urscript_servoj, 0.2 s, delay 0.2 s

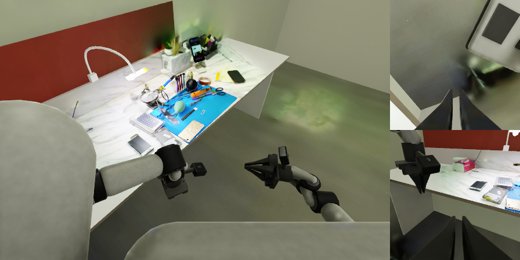R joints 16 30 -1 -88 25 -26 -81, 433 -122 161, 22 98 -1, 98 -22 0, 7. L joints -21 44 -59 -117 -2 76 -31, 370 127 96, 2 -3 -100, -92 -40 -1, 7. Torso joints 720. Base. Camera 63 59 721, 70 0 -72, 0 -100 0
servoj([0.2745, 0.5316, -0.0156, -1.5404, 0.4366, -0.4470, -1.4066]) # right
rq_move(235) # right
servoj([-0.3718, 0.7630, -1.0350, -2.0487, -0.0268, 1.3192, -0.5450]) # left
rq_move(235) # left
set_torso([0.720])
set_base([0.000, 0.000, 0.0000])

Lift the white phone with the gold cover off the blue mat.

rq_move(231) # right
set_base([0.016, -0.012, 0.0194])
